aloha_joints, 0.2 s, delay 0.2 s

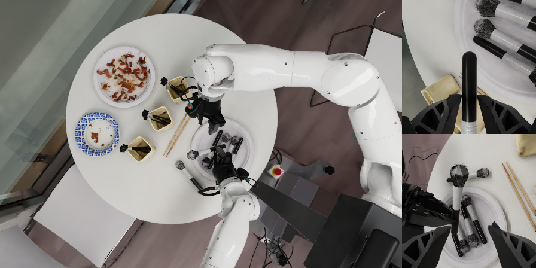R joints 20 -60 -42 -62 76 35 72, 482 -100 230, -20 51 -84, 85 -33 -41, 41. L joints -8 -61 39 -119 10 37 -15, 410 -52 131, 55 -49 -67, -17 73 -67, 17. Camera 457 -30 1112, 3 -5 -100, -87 -49 0
[-0.142, -1.059, 0.684, -2.082, 0.178, 0.640, -0.264, 0.24, 0.350, -1.053, -0.731, -1.090, 1.326, 0.617, 1.251, 0.57]

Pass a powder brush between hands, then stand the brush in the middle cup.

[-0.131, -1.095, 0.717, -2.064, 0.314, 0.687, -0.202, 0.00, 0.346, -1.063, -0.725, -1.067, 1.335, 0.616, 1.282, 0.58]
